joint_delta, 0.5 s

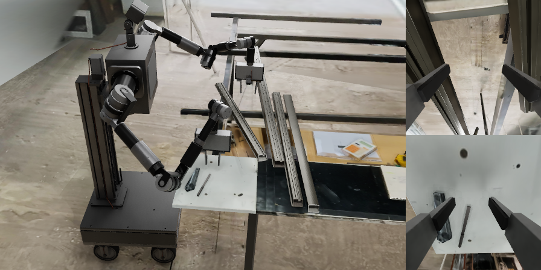R joints 148 -54 -113 -103 67 138 -44, 466 -398 51, -1 -1 -100, 100 -8 -1, 48. L joints -149 -82 141 -85 -52 115 38, 643 229 70, 0 0 -100, -100 9 0, 72. Torso joints 530. Base. Camera 498 -1922 1241, -4 82 -56, 100 5 0

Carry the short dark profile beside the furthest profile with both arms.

R624364390712403436324501 L594564435285491603271499 B500500501
